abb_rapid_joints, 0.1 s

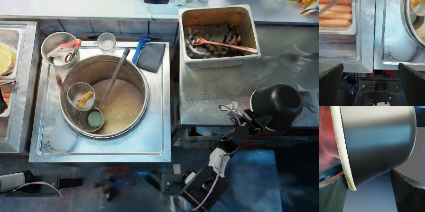R joints -41 77 24 48 8 -90, 258 -642 207, 65 -75 -8, 6 -5 100, 63. L joints 12 85 111 -87 5 9, 274 391 321, 49 2 -87, 3 -100 -1, 87. Camera 27 -159 1207, 27 -4 -96, 0 -100 5
T_ROB_R: MoveAbsJ [-41.1,77.2,24.2,48.4,8.0,-90.0], vmax, fine, tool0;
T_ROB_R: g_MoveTo 63.4;
T_ROB_L: MoveAbsJ [12.2,85.1,110.8,-86.9,4.6,9.1], vmax, fine, tool0;
T_ROB_L: g_MoveTo 87.0;

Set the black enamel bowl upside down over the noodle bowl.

T_ROB_R: MoveAbsJ [-40.5,78.8,24.7,43.4,8.3,-88.6], vmax, fine, tool0;
T_ROB_R: g_MoveTo 76.3;
